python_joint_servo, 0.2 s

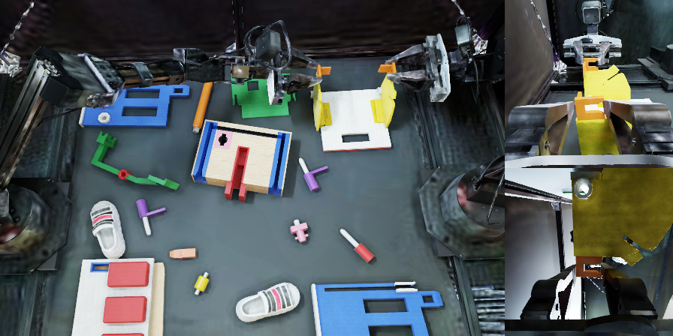R joints -106 26 42 79 94 -159, 297 -335 116, 7 100 -1, -100 7 0, 28. L joints 37 49 -14 56 -44 -41, 300 -163 108, 1 -99 -11, -100 -1 -3, 28. Camera -231 -17 837, 39 0 -92, -3 -100 -1
right.servo_j([-1.845, 0.451, 0.741, 1.386, 1.645, -2.768])
right.gripper.move(0.028)
left.servo_j([0.640, 0.862, -0.250, 0.975, -0.759, -0.715])
left.gripper.move(0.028)

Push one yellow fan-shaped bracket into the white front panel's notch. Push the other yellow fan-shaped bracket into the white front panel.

right.servo_j([-1.816, 0.450, 0.751, 1.397, 1.638, -2.776])
right.gripper.move(0.000)
left.gripper.move(0.000)
